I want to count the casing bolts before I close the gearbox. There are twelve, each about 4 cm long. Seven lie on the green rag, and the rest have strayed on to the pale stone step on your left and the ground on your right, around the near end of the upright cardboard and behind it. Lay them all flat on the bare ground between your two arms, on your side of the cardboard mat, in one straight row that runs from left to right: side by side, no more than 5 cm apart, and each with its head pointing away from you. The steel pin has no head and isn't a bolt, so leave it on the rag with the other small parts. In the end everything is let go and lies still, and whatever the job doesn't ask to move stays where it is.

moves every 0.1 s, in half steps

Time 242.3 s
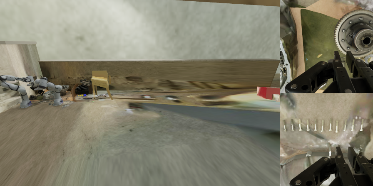C521 R000767901501600501402501482017e056672823 L000757943500600500402500481017e000663835

hold
hold
hold
hold
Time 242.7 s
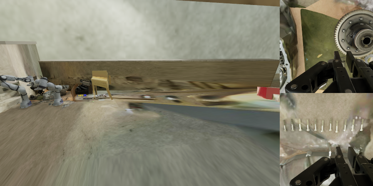C521 R000767901501600501402501482017e056672823 L000757943500600500402500481017e000663835

hold
hold
hold
hold
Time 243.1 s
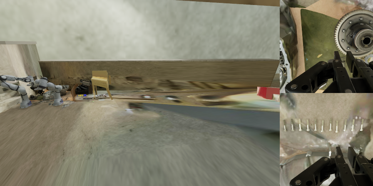C521 R000767901501600501402501482017e056672823 L000757943500600500402500481017e000663835

done
